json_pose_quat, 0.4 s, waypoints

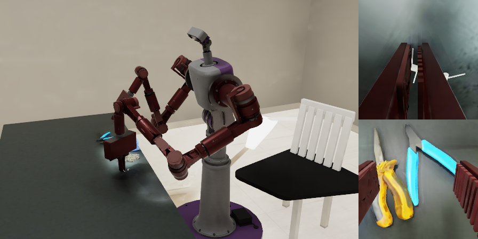R 504 -257 109, 58 4 -82, 7 -100 0, 51. L 538 149 15, 0 0 -100, -81 -58 0, 4. Base. Camera 761 1707 820, -29 -89 -34, -95 31 0
{"right": {"position": [0.504, -0.257, 0.109], "rotation": [0.008, -0.953, -0.032, -0.302], "gripper": 0.051}, "left": {"position": [0.538, 0.149, 0.015], "rotation": [0.000, 0.890, -0.456, -0.001], "gripper": 0.004}, "base": [0.000, 0.000, 0.000]}

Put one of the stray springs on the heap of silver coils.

{"right": {"gripper": 0.050}, "left": {"position": [0.507, 0.081, 0.048], "rotation": [0.002, 0.821, -0.570, 0.001], "gripper": 0.000}, "base": [0.000, 0.000, 0.001]}
